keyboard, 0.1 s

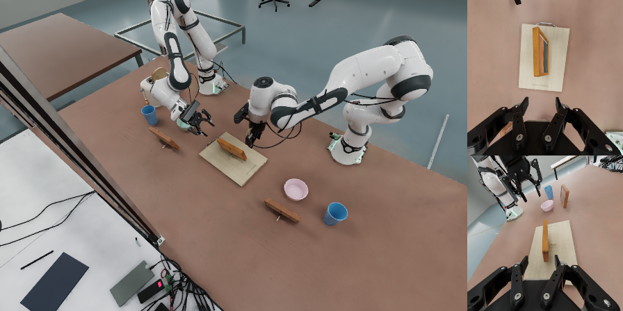R -135 877 835, 73 65 -22, -54 34 -77, 65. L 96 831 711, -3 100 5, 59 -3 81, 66. Camera 1056, -1 80 60, 100 1 0

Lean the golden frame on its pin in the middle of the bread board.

R> x1 L> x1
